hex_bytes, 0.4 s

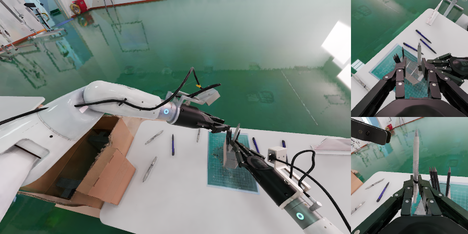R 182 519 282, -35 20 92, 90 34 27, 10. L 136 432 315, 77 61 19, 38 -20 -90, 31. Camera 707, -9 75 65, 99 12 0

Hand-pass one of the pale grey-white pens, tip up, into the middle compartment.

83878488E7E38A2736FFF81380C7E17FC7DD7FBAAA
